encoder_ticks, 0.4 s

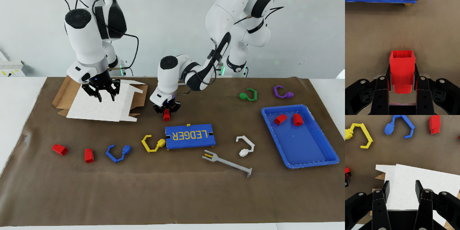R joints 1 -9 11 -116 1 108 8, 501 -287 232, 1 -1 -100, 9 -100 1, 49. L joints -37 21 -15 -110 7 133 -57, 429 -46 16, 0 -3 -100, 9 -100 3, 31. Camera 1041 -46 876, -58 3 -82, 2 100 2
2059,1950,2173,727,2062,3275,2139,49,1628,2291,1872,793,2129,3560,1398,31

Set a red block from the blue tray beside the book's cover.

2059,1950,2173,727,2062,3275,2139,48,1628,2282,1872,787,2128,3556,1399,0
